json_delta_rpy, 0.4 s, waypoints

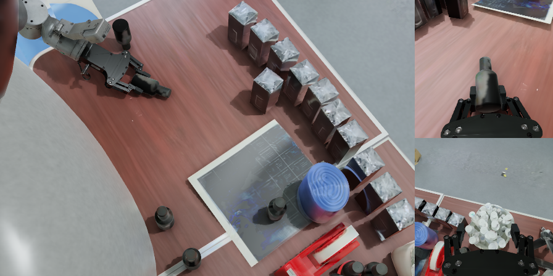R 467 -327 315, 79 23 -57, 27 -96 -2, 69. L 277 337 22, 53 -74 -41, -82 -58 0, 33. Camera 125 -184 974, 20 32 -93, 85 -53 0

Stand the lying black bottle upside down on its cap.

{"left": {"position": {"x": -0.6, "y": -0.7, "z": 20.6}, "rotation": {"roll": 1.3, "pitch": 0.8, "yaw": -0.6}, "grip": 0.00}}
